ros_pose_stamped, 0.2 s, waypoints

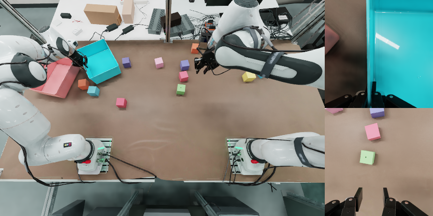R 413 -177 331, 0 11 -99, -1 -99 -11, 39. L 652 670 78, 4 -8 -100, 49 -87 9, 4. Camera -9 32 938, 32 2 -95, 0 -100 -2
right_pose: {position: {x: 0.4132, y: -0.1772, z: 0.3306}, orientation: {x: -0.998, y: 0.003, z: 0.002, w: 0.056}}
right_gripper: {position: 0.0395}
left_pose: {position: {x: 0.6516, y: 0.6699, z: 0.0780}, orientation: {x: 0.966, y: 0.253, z: 0.009, w: 0.045}}
left_gripper: {position: 0.0042}

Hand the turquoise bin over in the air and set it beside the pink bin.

right_pose: {position: {x: 0.4134, y: -0.1774, z: 0.3307}, orientation: {x: -0.998, y: 0.003, z: 0.003, w: 0.056}}
right_gripper: {position: 0.0397}
left_pose: {position: {x: 0.6577, y: 0.6702, z: 0.0647}, orientation: {x: 0.969, y: 0.241, z: 0.010, w: 0.055}}
left_gripper: {position: 0.0000}
